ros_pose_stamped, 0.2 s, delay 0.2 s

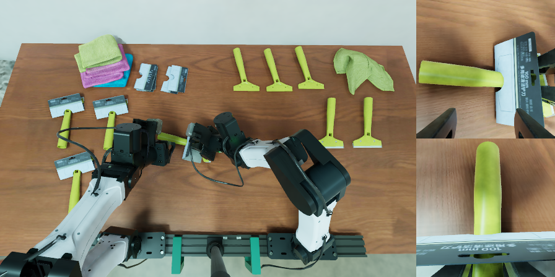R 324 82 21, 20 79 -59, 97 -25 -1, 22. L 293 159 95, 55 -39 -74, -20 -92 34, 44. Camera 64 34 794, 34 -1 -94, 0 -100 1
right_pose: {position: {x: 0.3241, y: 0.0824, z: 0.0209}, orientation: {x: -0.706, y: -0.543, z: -0.357, w: 0.282}}
right_gripper: {position: 0.0225}
left_pose: {position: {x: 0.2934, y: 0.1590, z: 0.0950}, orientation: {x: 0.931, y: -0.045, z: 0.305, w: 0.197}}
left_gripper: {position: 0.0442}

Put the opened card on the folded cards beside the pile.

right_pose: {position: {x: 0.3231, y: 0.0804, z: 0.0181}, orientation: {x: -0.712, y: -0.542, z: -0.350, w: 0.279}}
right_gripper: {position: 0.0000}
left_pose: {position: {x: 0.2860, y: 0.1505, z: 0.0915}, orientation: {x: 0.931, y: -0.051, z: 0.309, w: 0.189}}
left_gripper: {position: 0.0659}
